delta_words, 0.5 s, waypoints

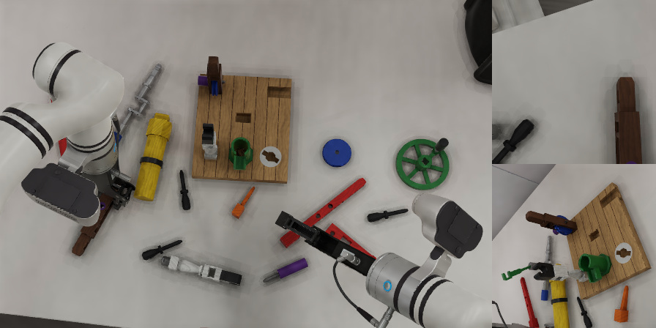R 74 890 164, -60 63 48, 62 75 -21, 62. L -206 998 238, -7 98 -16, -89 0 45, 32. Camera 1018, 0 96 28, 100 0 0

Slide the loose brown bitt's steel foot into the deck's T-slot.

R right 0 L down 4 near 1 tipaway 0 close 32
